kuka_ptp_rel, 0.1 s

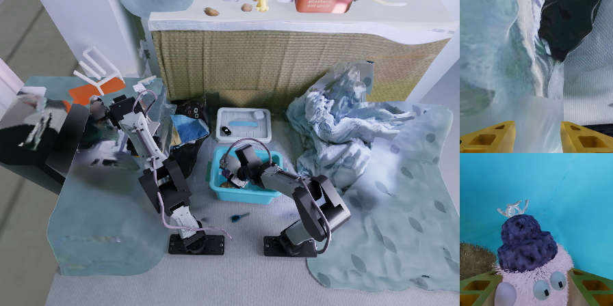R joints 34 83 39 -13 -8 -28, 264 42 63, 36 43 -83, 88 -46 14, 38. L joints 33 98 100 -92 1 39, 254 332 219, 1 0 -100, -10 -100 0, 32. Camera -188 47 994, 51 1 -86, 2 -100 0

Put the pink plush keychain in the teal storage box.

R: PTP_REL {A1 0.02, A2 -0.10, A3 -0.06, A4 -0.02, A5 0.01, A6 0.01}
R: GRIP(34.2)
L: GRIP(32.6)
